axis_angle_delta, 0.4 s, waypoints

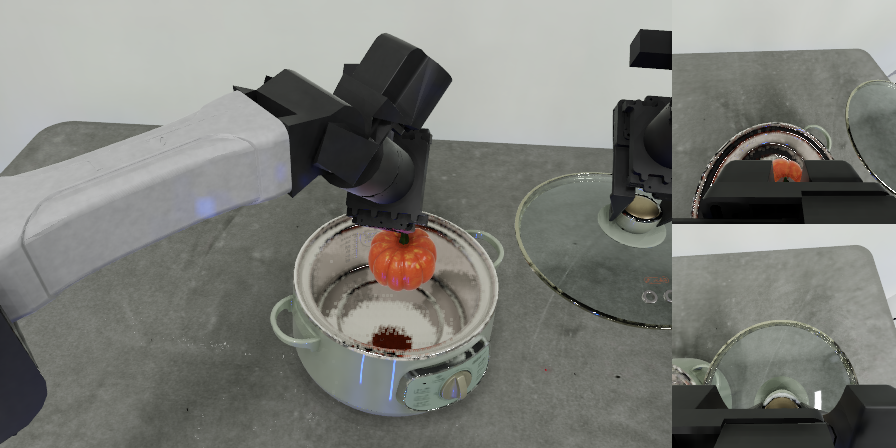R 429 -345 218, 52 -8 -85, -12 -99 2, 42. L 415 -98 194, 66 -31 -68, -27 -95 17, 4. Camera -33 -61 601, 74 6 -67, 8 -100 0

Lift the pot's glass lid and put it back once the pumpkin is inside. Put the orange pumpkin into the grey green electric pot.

right position: -0.6 0.3 0.3; rotation: 0.64 -0.06 0.76 1.0; gripper: 0.0
left position: -0.7 0.9 -6.5; rotation: 0.54 -0.02 0.84 1.4; gripper: 0.0
